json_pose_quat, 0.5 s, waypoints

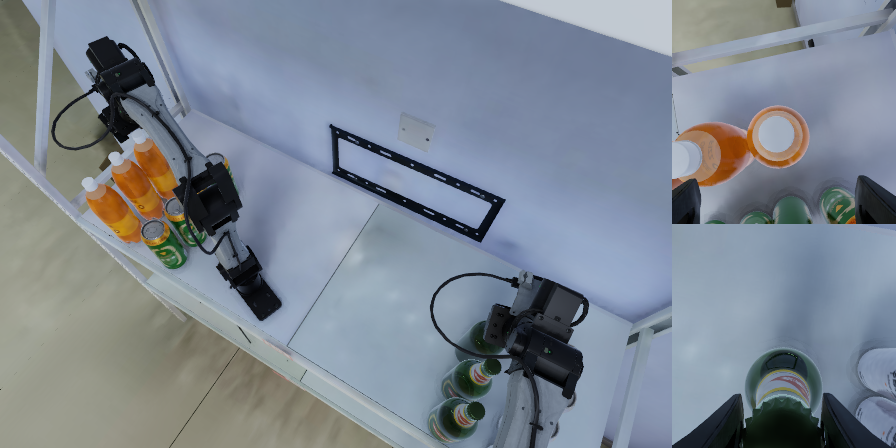R 315 -164 244, 42 27 -86, 54 -84 0, 39. L -12 655 316, -8 54 -84, 99 14 0, 74. Camera -83 -144 1029, 31 38 -87, 78 -63 0
{"right": {"position": [0.315, -0.164, 0.244], "rotation": [0.074, -0.927, -0.269, -0.249], "gripper": 0.039}, "left": {"position": [-0.012, 0.655, 0.316], "rotation": [0.217, -0.628, -0.723, -0.188], "gripper": 0.074}}

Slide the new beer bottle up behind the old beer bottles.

{"right": {"position": [0.296, -0.173, 0.253], "rotation": [0.073, -0.935, -0.271, -0.216], "gripper": 0.068}, "left": {"position": [-0.013, 0.655, 0.316], "rotation": [0.217, -0.629, -0.723, -0.189]}}
